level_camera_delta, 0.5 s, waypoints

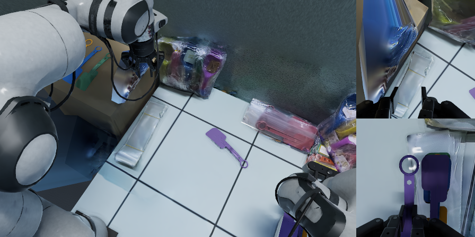R 381 870 139, -5 100 3, 91 6 -40, 14. L -114 710 557, -2 100 -6, 100 3 5, 39. Camera 954, 0 88 47, 100 0 0

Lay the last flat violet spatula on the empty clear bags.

R545527485497499498486 L570543451503484499499
